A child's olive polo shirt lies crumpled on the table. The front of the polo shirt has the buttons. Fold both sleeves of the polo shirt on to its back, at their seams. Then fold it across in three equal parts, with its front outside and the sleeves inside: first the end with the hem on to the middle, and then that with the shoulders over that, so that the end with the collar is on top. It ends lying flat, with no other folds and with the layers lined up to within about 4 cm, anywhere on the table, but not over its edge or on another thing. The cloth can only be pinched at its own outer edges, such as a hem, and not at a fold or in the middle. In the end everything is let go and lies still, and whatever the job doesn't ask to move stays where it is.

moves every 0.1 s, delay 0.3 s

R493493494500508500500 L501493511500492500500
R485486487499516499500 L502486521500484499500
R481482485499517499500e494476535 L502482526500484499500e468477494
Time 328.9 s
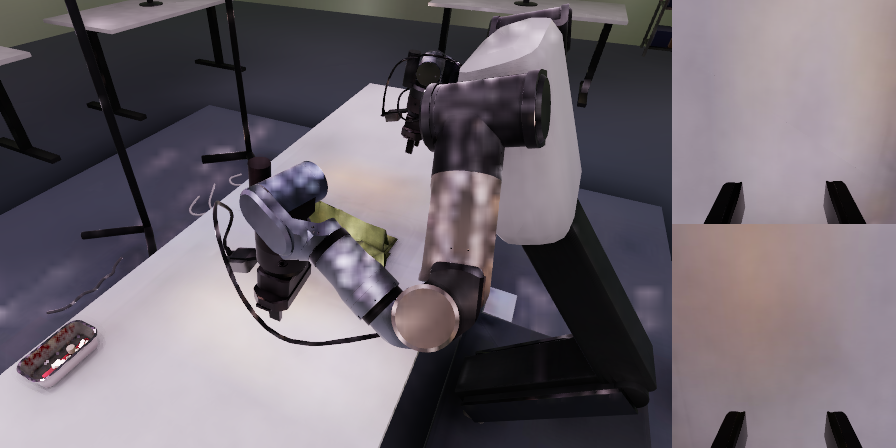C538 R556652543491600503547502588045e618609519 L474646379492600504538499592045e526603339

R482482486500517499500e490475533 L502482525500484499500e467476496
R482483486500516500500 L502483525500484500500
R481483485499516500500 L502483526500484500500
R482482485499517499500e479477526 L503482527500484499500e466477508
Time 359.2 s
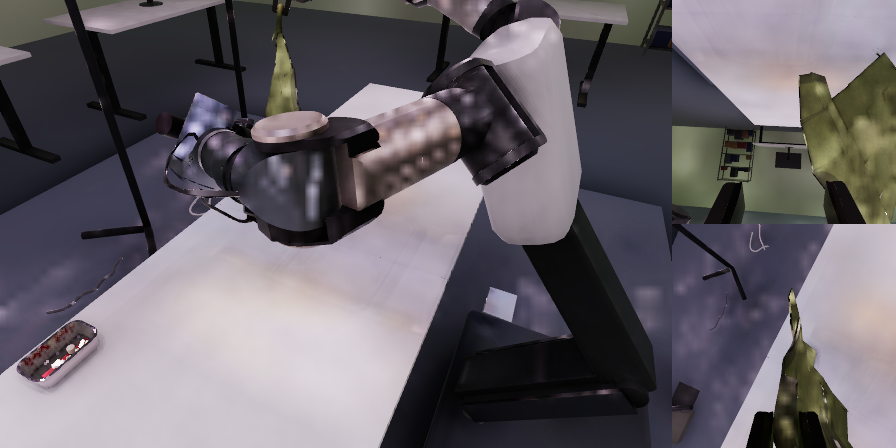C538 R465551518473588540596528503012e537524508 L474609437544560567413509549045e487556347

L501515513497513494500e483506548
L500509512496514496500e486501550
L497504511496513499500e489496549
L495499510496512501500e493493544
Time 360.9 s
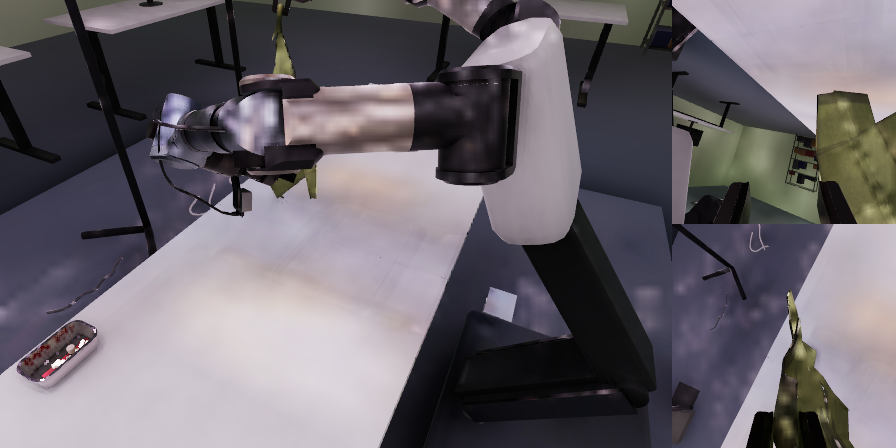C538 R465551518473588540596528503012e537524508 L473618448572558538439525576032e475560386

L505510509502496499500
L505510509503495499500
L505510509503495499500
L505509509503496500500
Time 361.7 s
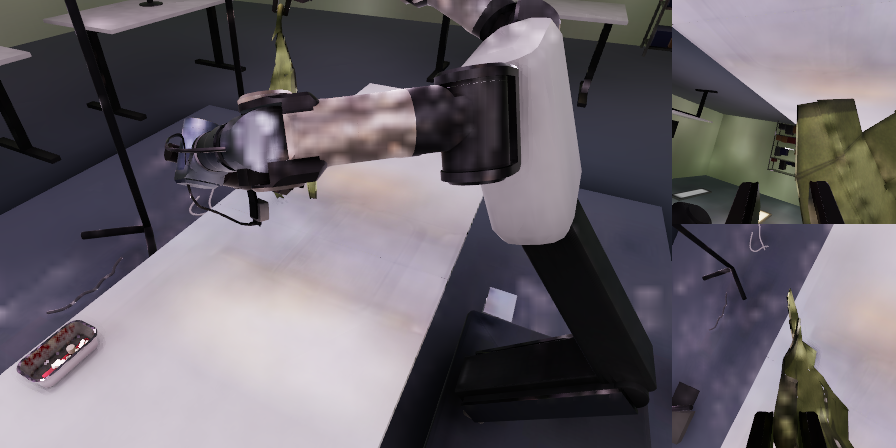C538 R465551518473588540596528503012e537524508 L477627455567554550431521570026e476564383

L505507507503497499500e502512494
L504507507502496499500
L504506506501497500500
L502505505
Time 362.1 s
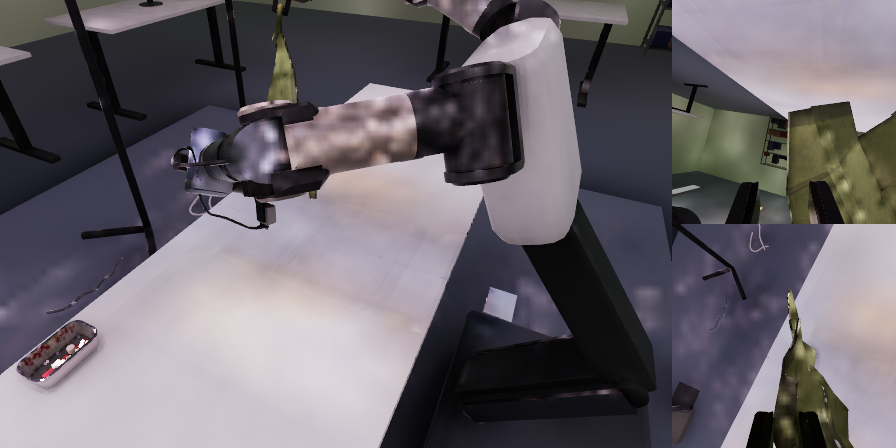C538 R465551518473588540596528503012e537524508 L479630459565552555428519567026e476567381

L502504504
L503503505
L504503504
L504503503e502507498
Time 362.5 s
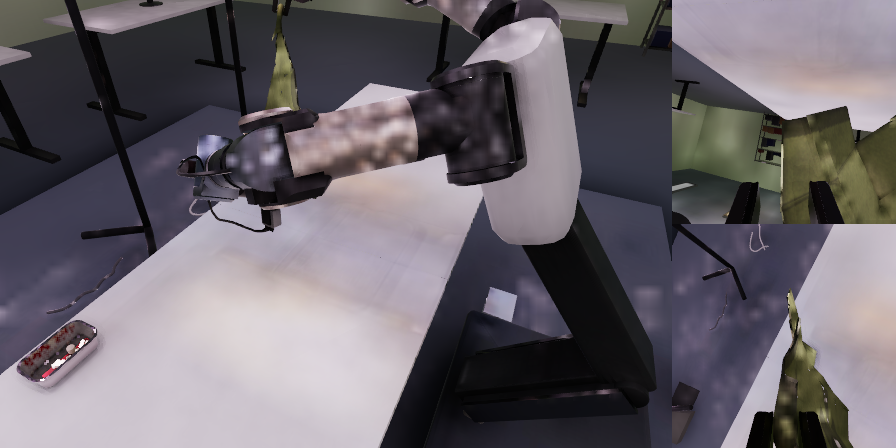C538 R465551518473588540596528503012e537524508 L480633461563551558426519565026e477569381

L504503503e502507498
L504502504
L503502503
L503502502
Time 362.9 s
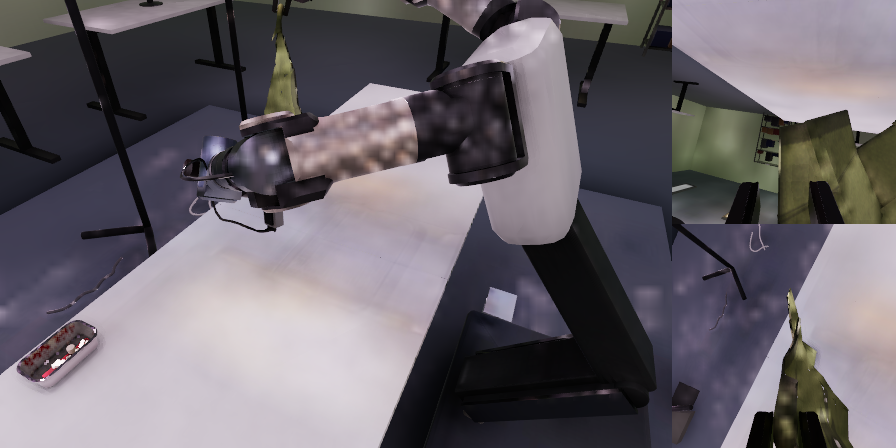C538 R465551518473588540596528503012e537524508 L481634462563551558426518564026e477571381

L502502502
L502502502
L502502502
L502502502
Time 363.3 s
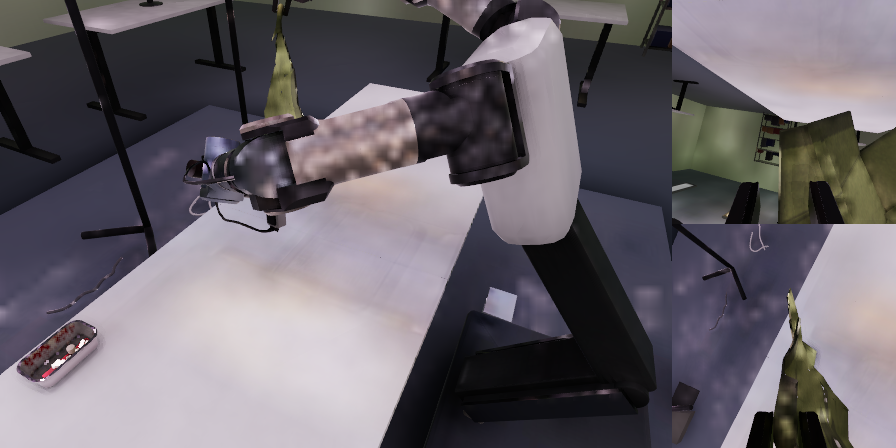C538 R465551518473588540596528503012e537524508 L483635463563551558426518565026e477572381

L502502502
L502502502
L502502501
L502502501
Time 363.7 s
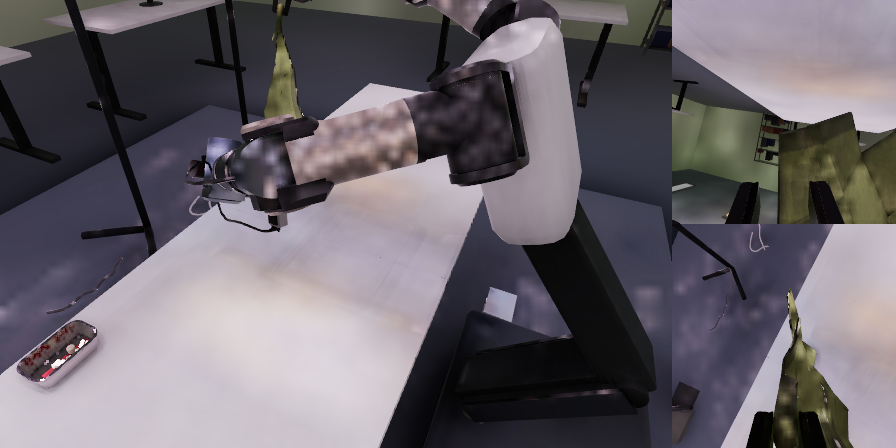C538 R465551518473588540596528503012e537524508 L483635464563551558426518565026e477572381

L502502501
L502502501
L502502501
L502503501
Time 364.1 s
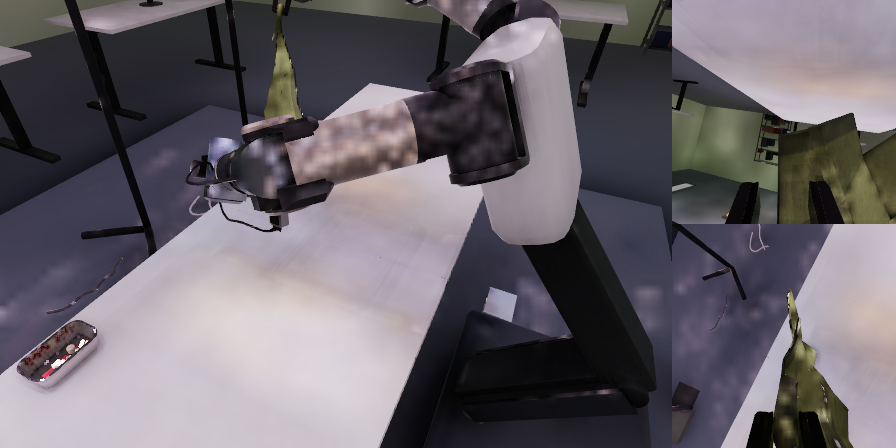C538 R465551518473588540596528503012e537524508 L484635465563551558426518565026e477572382

L502502501500499499474
L501502500500499500474
L500501500500500500487
L499500499500500500489
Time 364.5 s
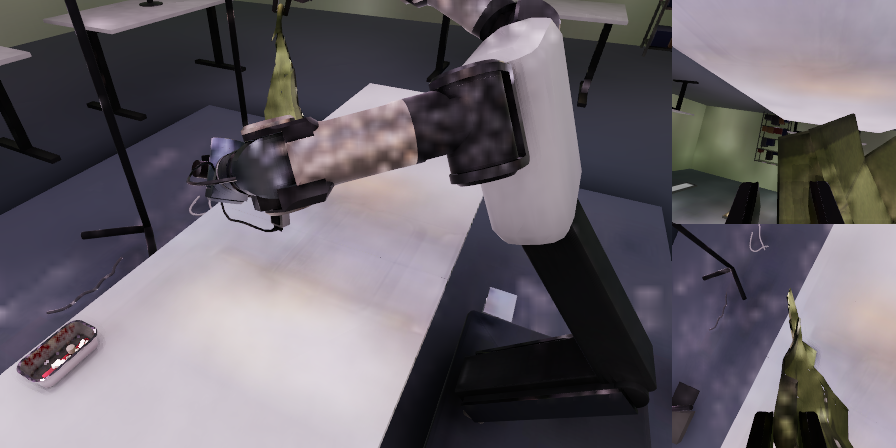C538 R465551518473588540596528503012e537524508 L484636465563551558426518565020e477573382

L500500500500500500489
L500500500500500500489
hold
hold
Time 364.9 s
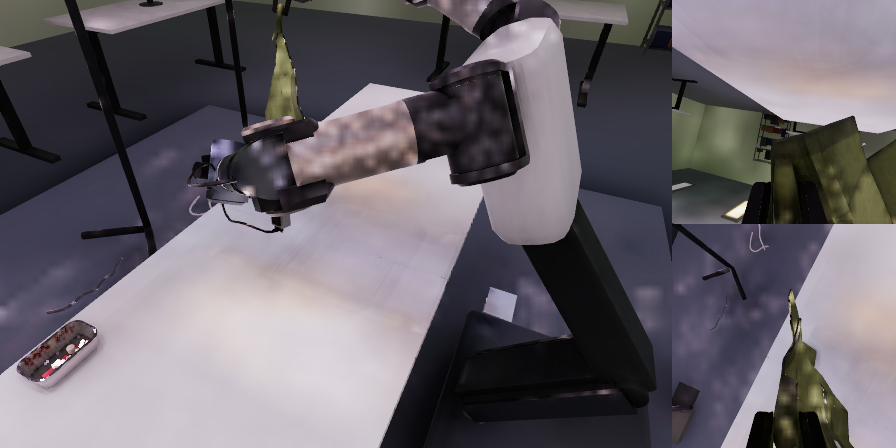C538 R465551518473588540596528503012e537524508 L485636465563551559426518564012e477573382

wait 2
L494491495499502505507
L489482490498505510500
L484474489498505513500
L484472488498505512500
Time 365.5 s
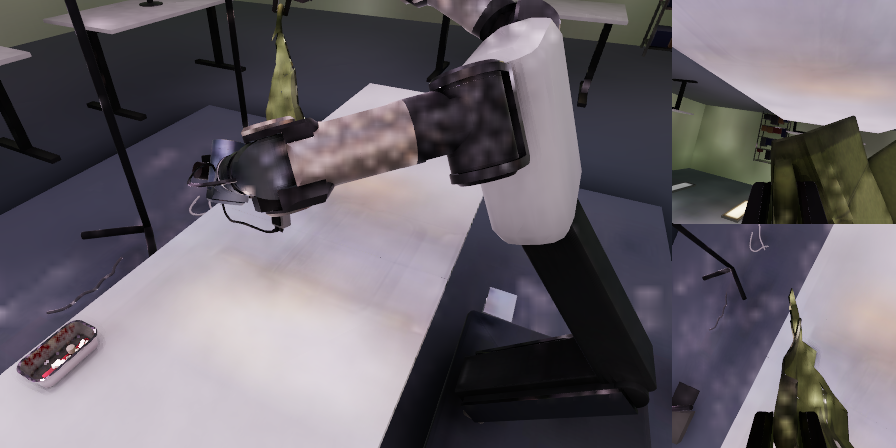C538 R465551518473588540596528503012e537524508 L484636465563552558426518565012e477572381

L483472489498506514500
L484474490497508516500
L484472491497508517500
L483471491497508517500
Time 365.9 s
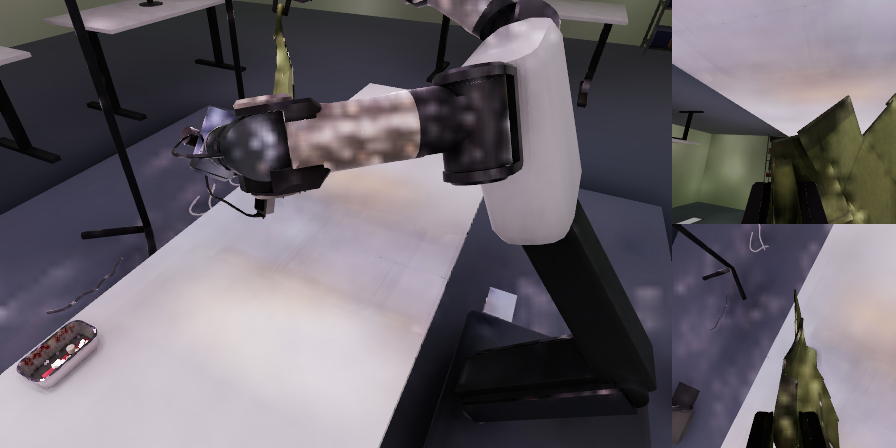C538 R465551518473588540596528503012e537524508 L478626460557564552429507570012e476561378

L482469491497508517500
L482469491497507517500
L482468493497507517500
L482469494497508517500
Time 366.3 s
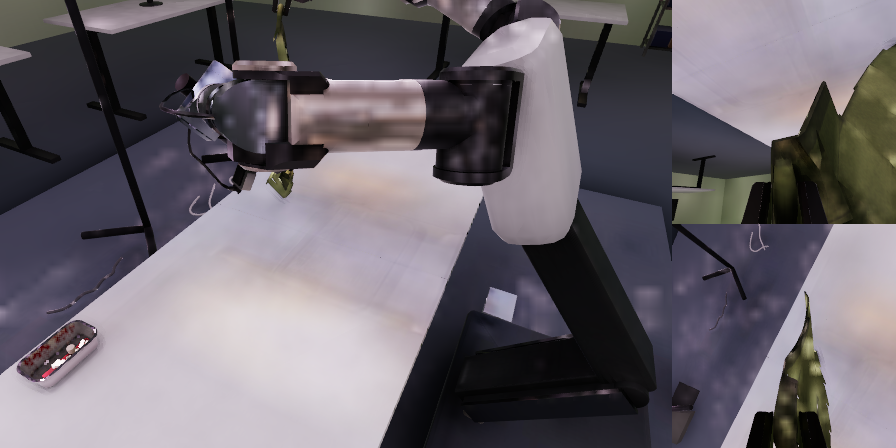C538 R465551518473588540596528503012e537524508 L471615456545578543437495577012e476550376

L482468497497508517500
L482467498497507517500
L482467501497508517500
L482468502497508517500
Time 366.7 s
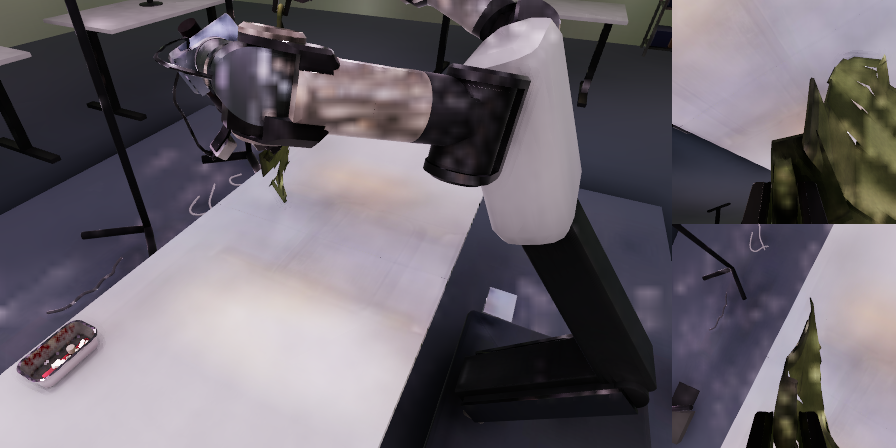C538 R465551518473588540596528503012e537524508 L464603453529589534448484584012e477540376

L483468505497508517500e502492508
L483467506497508517500e501495509
L485468509498507517500
L484468510497508517500
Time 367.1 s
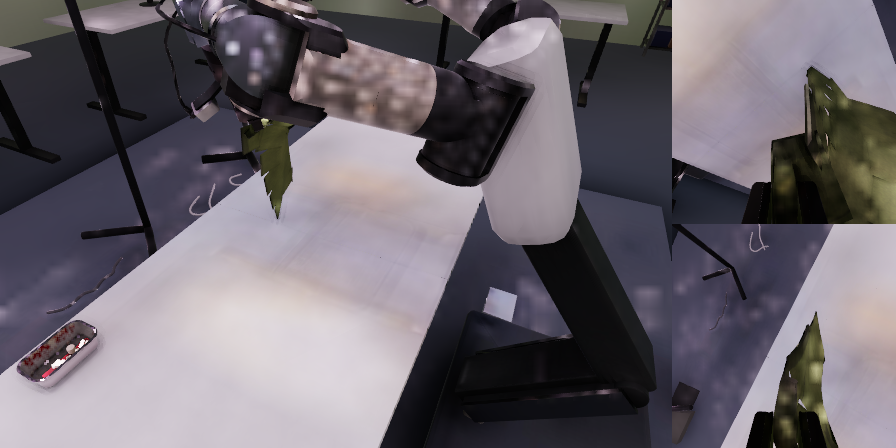C538 R465551518473588540596528503012e537524508 L456590453509596527463478590012e479532378

L485467511497508517500
L485469512497508517500e501496515
L486471511497508516500e500500514
L488474512498507514500
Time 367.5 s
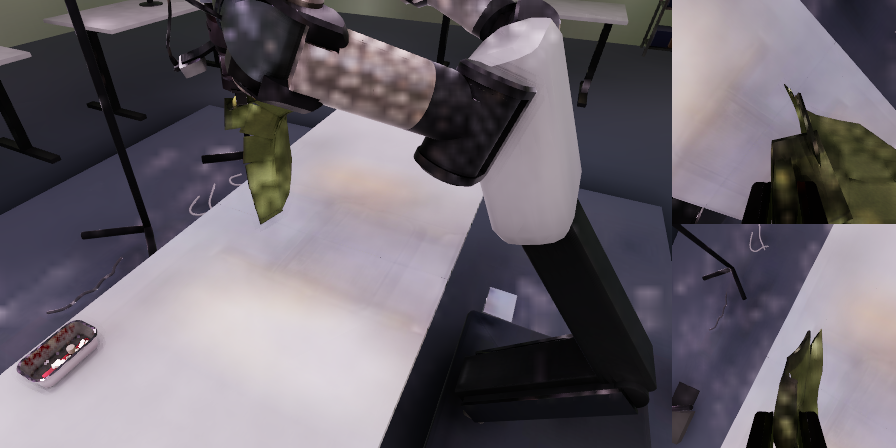C538 R465551518473588540596528503012e537524508 L449577456488597523479475594012e480529383

L488476510498505512500
L490476511498505511500
L490480509498504510500e500502514
L491482509498504509500e499505513
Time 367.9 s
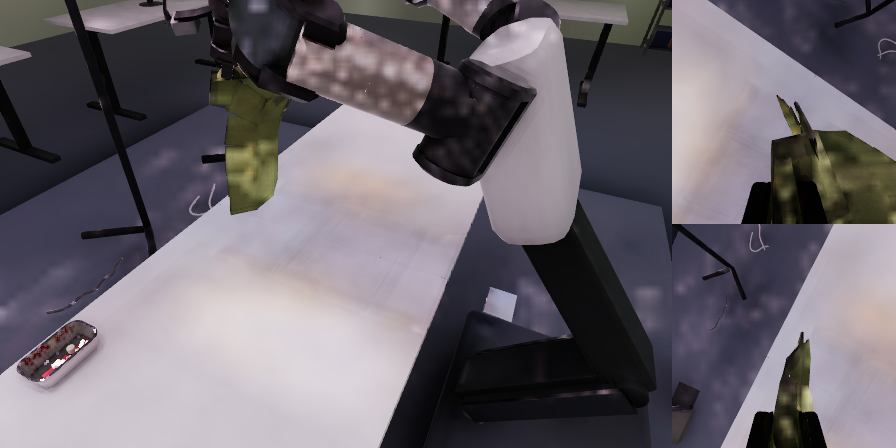C538 R465551518473588540596528503012e537524508 L443566460469593521494476597012e481527388

L497491507500503504500
L500497503
hold
hold
